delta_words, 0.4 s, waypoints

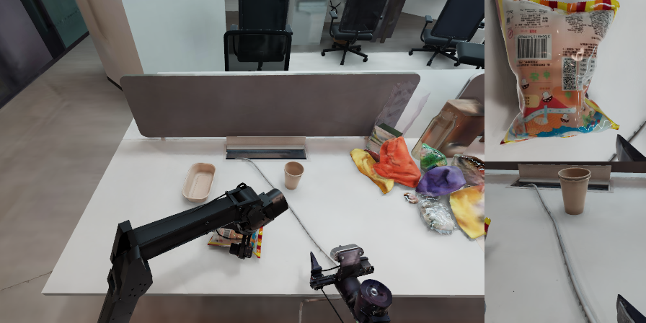R 232 690 306, -21 26 94, 98 3 21, 88. L 0 674 376, -10 92 38, 22 -35 91, 88. Camera 807, -1 72 70, 100 1 0

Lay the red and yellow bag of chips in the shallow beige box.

R right 0 L left 3 down 75 away 29 ccw 2
